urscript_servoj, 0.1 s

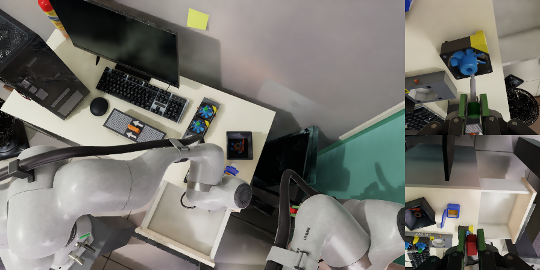R joints -13 -16 -4 -129 13 107 61, 433 -376 326, -4 25 -97, -98 -17 0, 12. L joints -28 27 -23 -110 32 110 34, 404 -40 115, 5 48 -88, -99 16 4, 14. Camera 294 -122 1147, 26 13 -96, 47 -88 1
servoj([-0.2227, -0.2730, -0.0632, -2.2587, 0.2265, 1.8671, 1.0692]) # right
rq_move(218) # right
servoj([-0.4839, 0.4629, -0.4033, -1.9208, 0.5569, 1.9130, 0.5854]) # left
rq_move(212) # left

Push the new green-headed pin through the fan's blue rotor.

rq_move(255) # right
servoj([-0.5084, 0.5085, -0.3860, -1.9058, 0.6060, 1.9222, 0.5445]) # left
rq_move(255) # left
